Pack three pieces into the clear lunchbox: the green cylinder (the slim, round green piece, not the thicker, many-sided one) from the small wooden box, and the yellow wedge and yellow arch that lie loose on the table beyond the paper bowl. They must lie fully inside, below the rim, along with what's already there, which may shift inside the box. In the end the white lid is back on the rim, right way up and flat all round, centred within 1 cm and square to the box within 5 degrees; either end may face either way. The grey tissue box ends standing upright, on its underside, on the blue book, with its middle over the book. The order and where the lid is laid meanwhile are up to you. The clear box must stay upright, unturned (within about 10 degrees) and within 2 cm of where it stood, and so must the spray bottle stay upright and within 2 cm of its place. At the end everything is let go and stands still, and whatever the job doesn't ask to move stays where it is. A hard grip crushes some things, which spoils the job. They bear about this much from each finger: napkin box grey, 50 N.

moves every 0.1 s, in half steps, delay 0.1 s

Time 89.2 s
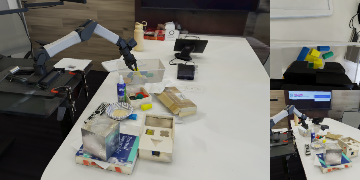C530 R502667604538588527590458512013

hold
R502500499500500500528
R502500499500500500528
R501500497501500502525
hold
R498502497
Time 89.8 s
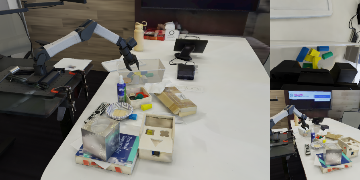C530 R503667604538588527590457512041

R498502497
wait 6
R502480503501500497500
R506456506502500496500
R514426508505500492500
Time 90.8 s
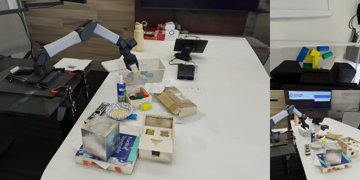C530 R502667604538588527590458512040

R521394511507502489500
R511358510507502489500
R506324510507502489500
R513340513510502485500
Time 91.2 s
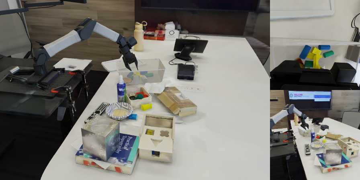C530 R500662602534591525591462514040

R512344493513510487500
R498358466514516496500
R498392438517526501500
R514418417523536500500
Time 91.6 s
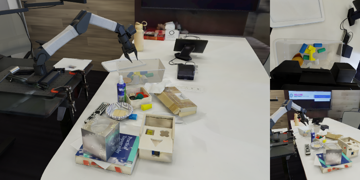C530 R500643601537589526591459510040

R517448423522534498500
R515468419522534501500
R509472425525534504500
R505466446523528500500
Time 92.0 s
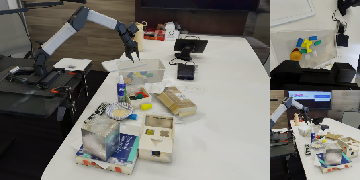C530 R503640588540587527591461491040

R510454438525532499500
R513448432527534498500
R512448442526530496500
R513452432526532496500
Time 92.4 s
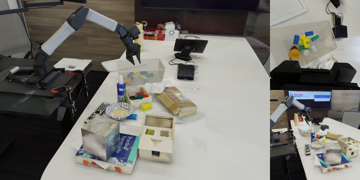C530 R505640577543586528590464473040

R510456427527534498500
R505458441522530498500
R508456435524532497500
R508454432526534496500
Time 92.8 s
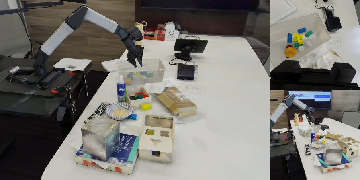C530 R507640565546584529584469456040

R506454443524528497500
R507452433524532497500
R506452429526534496500
R504454444523528496500
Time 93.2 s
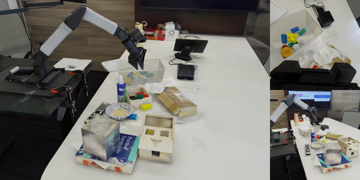C530 R509639555549582529576475440040

R506454436524532497500
R507454430526534496500
R506454443523528496500
R508454435523532496500
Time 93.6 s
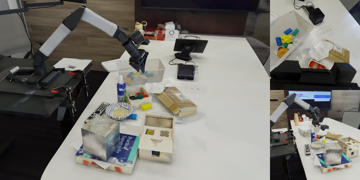C530 R510639543553580528566482427040

R507456430525534495500
R507456445522528494500
R509460437523530496500
R509464429524534497500
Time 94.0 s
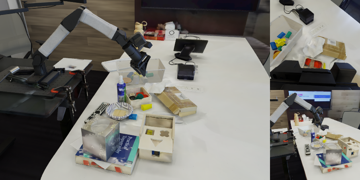C530 R511638531556578526552491415040

R510462443521528497500
R515470435522532494500
R517484431523534496500
R516492444521528497500
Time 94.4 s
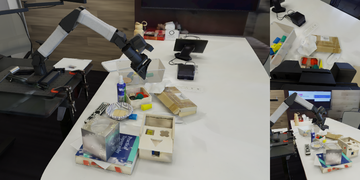C530 R512637521560576524539498408040

R514518445518524499500
R510542450516520500500
R505560450516520500500
R498568457513514502494
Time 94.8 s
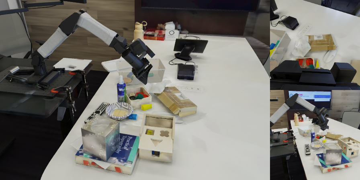C530 R514640512563574522528505404040

R491566466510510501494
R487562478508506502500
R482558490507504503500
R480552493506502506500
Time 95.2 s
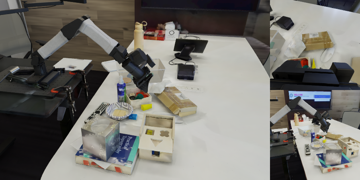C530 R515650506566572521523507403034

R480548493506502506500
R482540490505502504500
R484536489
R482534490
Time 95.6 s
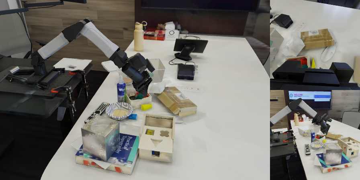C530 R514654505565573522523509403034

R482536492
R480536493
R480536493
R482532492
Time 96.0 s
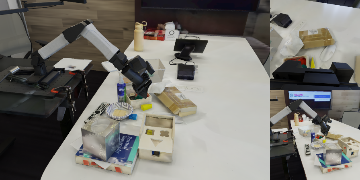C530 R514657504565573522523509403034

R483524494
R484520496
R485516495
R485516495
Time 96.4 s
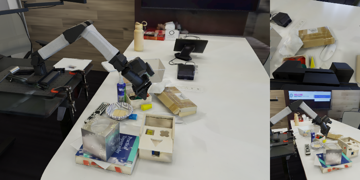C530 R514658504565573522522509403034

R485516498
R486514497
R492508498
hold
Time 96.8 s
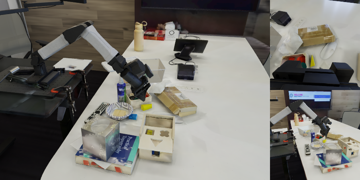C530 R512660504564574522522511403034

hold
hold
hold
R506510506504496500500
R513520511510490501500
